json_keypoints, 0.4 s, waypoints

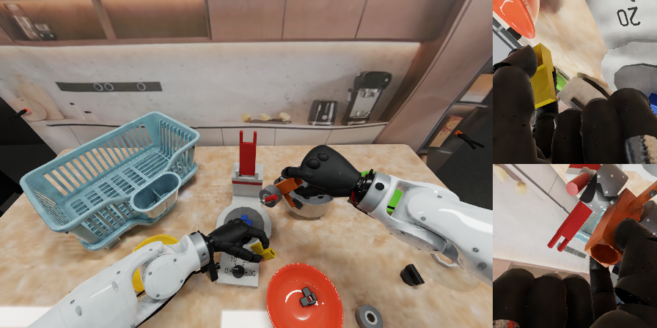R 482 -110 234, 19 56 -81, -65 -55 -53, 26, tips -4 -134 185, -6 -164 184, -10 -141 106, 3 -138 95, 18 -131 88. L 370 -48 94, -44 -88 -20, 88 -38 -27, 12, tips 1 143 177, 1 165 174, -14 141 92, 4 140 85, 17 139 82. Camera 170 -9 615, 70 1 -71, 1 -100 0
{"right": {"points": [459.0, -176.9, 330.4, 496.7, -97.1, 246.0, 467.1, -122.1, 221.5], "thumb": [-4.4, -133.5, 185.4], "index": [-5.9, -163.9, 183.9], "middle": [-9.5, -140.5, 106.0], "ring": [3.0, -137.5, 94.9], "little": [18.4, -130.7, 87.7]}, "left": {"points": [422.9, 57.4, 117.7, 384.2, -53.8, 89.3, 356.2, -41.7, 97.9], "thumb": [1.0, 142.8, 177.5], "index": [1.3, 164.9, 173.9], "middle": [-14.4, 140.5, 92.0], "ring": [3.7, 140.1, 85.0], "little": [17.1, 139.1, 81.6]}}

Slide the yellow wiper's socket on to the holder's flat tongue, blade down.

{"right": {"points": [348.5, -132.5, 290.2, 394.5, -30.5, 244.8, 379.1, -36.6, 223.5], "thumb": [-4.6, -133.7, 185.3], "index": [-5.9, -164.0, 183.9], "little": [18.3, -130.8, 87.6]}, "left": {"points": [376.0, 109.8, 77.9, 340.5, -2.1, 104.6, 324.1, 6.7, 112.1], "thumb": [0.7, 143.1, 177.4], "middle": [-14.5, 140.6, 91.9]}}
